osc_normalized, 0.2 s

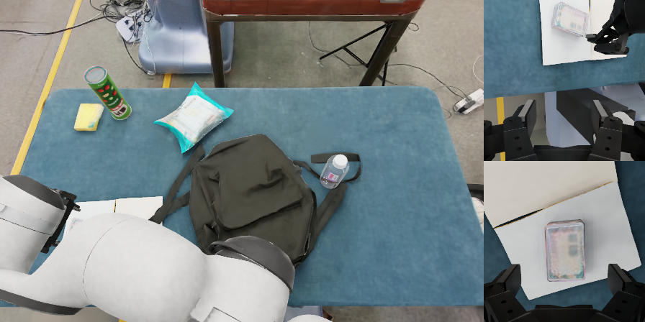R 361 434 131, 0 0 -100, -96 30 0, 80. L 248 582 298, 1 -40 -91, 0 -91 40, 50. Camera 207 -12 867, 40 0 -92, -3 -100 -1

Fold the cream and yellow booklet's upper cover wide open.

[0.002, -0.029, 0.121, 0.000, 0.000, 0.000, -0.88, 0.000, 0.000, 0.000, 0.000, 0.000, 0.000, -0.17]
